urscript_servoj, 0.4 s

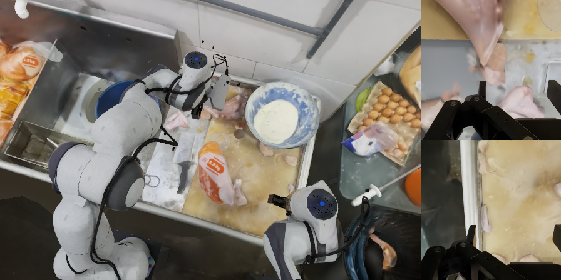R joints 18 -38 2 -165 -1 131 19, 319 -191 468, 9 0 -100, 1 100 0, 87. L joints 10 26 -20 -109 10 132 -107, 616 201 369, -2 -2 -100, -100 -2 2, 73. Camera 154 30 1518, 29 8 -95, 27 -96 0
servoj([0.3173, -0.6650, 0.0263, -2.8759, -0.0154, 2.2943, 0.3340]) # right
rq_move(3) # right
servoj([0.1720, 0.4591, -0.3501, -1.8949, 0.1724, 2.2983, -1.8718]) # left
rq_move(44) # left

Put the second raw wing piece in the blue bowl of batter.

servoj([0.3185, -0.6546, 0.0245, -2.8723, -0.0137, 2.3020, 0.3291]) # right
rq_move(1) # right
servoj([0.1429, 0.5403, -0.3177, -1.8416, 0.2192, 2.3361, -1.9064]) # left
